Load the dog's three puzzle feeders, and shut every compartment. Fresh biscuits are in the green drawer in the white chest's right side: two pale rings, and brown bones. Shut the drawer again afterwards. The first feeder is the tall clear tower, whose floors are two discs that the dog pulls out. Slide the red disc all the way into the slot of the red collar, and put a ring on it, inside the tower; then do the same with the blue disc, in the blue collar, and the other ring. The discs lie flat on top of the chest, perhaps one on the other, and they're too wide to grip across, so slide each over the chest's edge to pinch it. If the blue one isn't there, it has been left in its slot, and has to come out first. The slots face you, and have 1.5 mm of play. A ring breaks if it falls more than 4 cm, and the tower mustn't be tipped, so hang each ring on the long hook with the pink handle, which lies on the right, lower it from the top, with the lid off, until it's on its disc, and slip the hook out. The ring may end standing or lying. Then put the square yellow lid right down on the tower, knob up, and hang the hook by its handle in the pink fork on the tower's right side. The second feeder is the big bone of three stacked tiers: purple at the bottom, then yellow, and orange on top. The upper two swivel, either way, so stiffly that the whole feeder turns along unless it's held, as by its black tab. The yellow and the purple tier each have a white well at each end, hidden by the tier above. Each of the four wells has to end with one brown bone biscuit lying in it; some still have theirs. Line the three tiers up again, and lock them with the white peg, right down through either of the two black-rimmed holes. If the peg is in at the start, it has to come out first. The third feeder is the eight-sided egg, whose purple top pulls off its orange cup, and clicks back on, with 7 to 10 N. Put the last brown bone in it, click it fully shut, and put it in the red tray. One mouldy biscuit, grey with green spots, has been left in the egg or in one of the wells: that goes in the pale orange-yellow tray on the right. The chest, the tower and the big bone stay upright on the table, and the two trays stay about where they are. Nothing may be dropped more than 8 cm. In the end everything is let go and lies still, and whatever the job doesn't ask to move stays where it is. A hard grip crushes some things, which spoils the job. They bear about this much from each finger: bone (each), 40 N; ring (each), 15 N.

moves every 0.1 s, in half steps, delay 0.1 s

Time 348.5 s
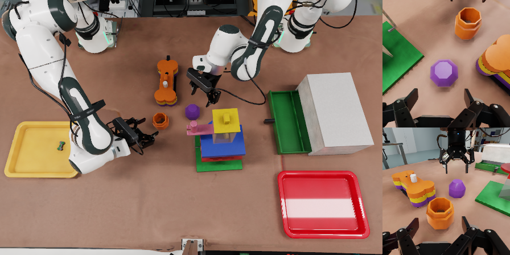C569 R455747348564546562570498429087e380645398 L507747377469589468428500570088e593611440

R490502502 L478482490496502504500
R494500500 L482486492
L488492496
L494498498
hold
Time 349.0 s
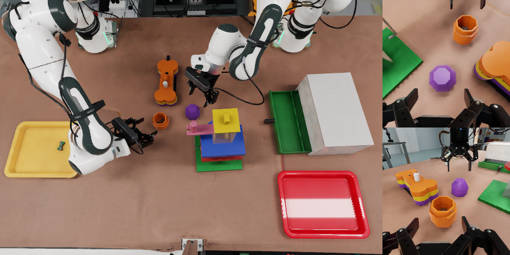C569 R454747349563546563571499430087e380645398 L504744375467588466429500570088e592611440

hold
hold
hold
hold
hold
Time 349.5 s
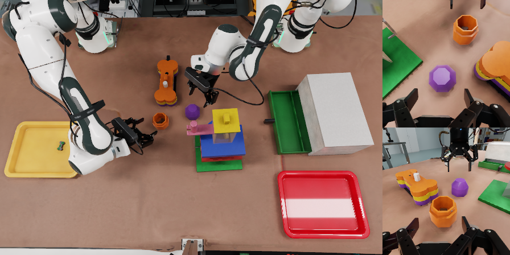C569 R454747349563546563571499430087e380645398 L504745375467588467429500570088e592611440

hold
L498504496
L496508492
L492516488
L488522484500498500500
L484536482
L480546480
L478552480
